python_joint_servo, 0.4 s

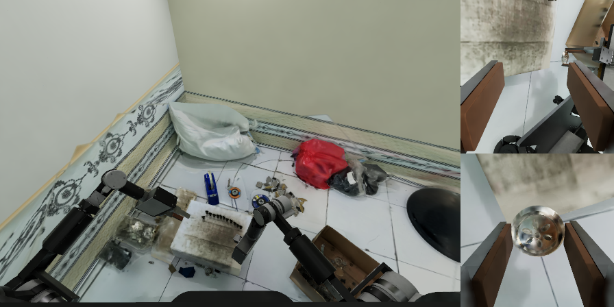R joints 120 -103 -120 -55 14 86 -22, 414 -42 156, -8 16 -98, 80 -58 -16, 31. L joints -102 -85 119 -93 -52 83 -22, 514 186 285, -10 -70 -71, -11 -70 71, 38. Torso joints 203. Base. Camera 134 -1 1072, 67 1 -75, 0 -100 -1
right.servo_j([2.087, -1.805, -2.091, -0.966, 0.250, 1.507, -0.382])
right.gripper.move(0.031)
left.servo_j([-1.773, -1.478, 2.069, -1.620, -0.906, 1.453, -0.385])
left.gripper.move(0.038)
torso.move(0.203)
base.move(0.000, 0.000, 0.000)

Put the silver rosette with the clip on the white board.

right.servo_j([2.244, -1.913, -2.368, -0.726, 0.309, 1.429, -0.670])
right.gripper.move(0.028)
left.gripper.move(0.039)
base.move(0.000, 0.000, 0.001)
